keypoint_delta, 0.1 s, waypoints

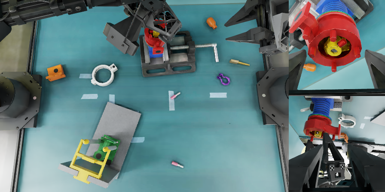R 200 425 258, -63 77 9, 1 12 -99, 31. L 22 498 315, 13 97 19, -77 -2 64, 77. Camera 673, -2 97 23, 100 2 0

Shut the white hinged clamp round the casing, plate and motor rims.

R499500500502501504502501495 L480462489508500500499500508
